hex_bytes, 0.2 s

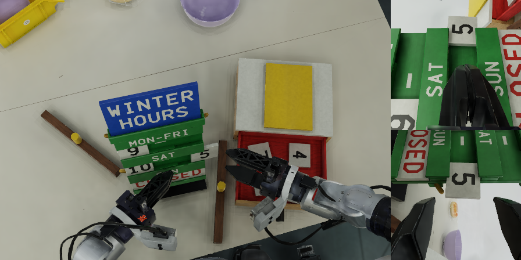R 64 792 203, -91 13 39, -5 -98 21, 57. L -48 790 177, 64 13 75, 2 98 -19, 0. Camera 939, 0 95 31, 100 0 0

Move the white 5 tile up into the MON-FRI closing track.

7FC80688C7F38258014AA800800800800800800FFF
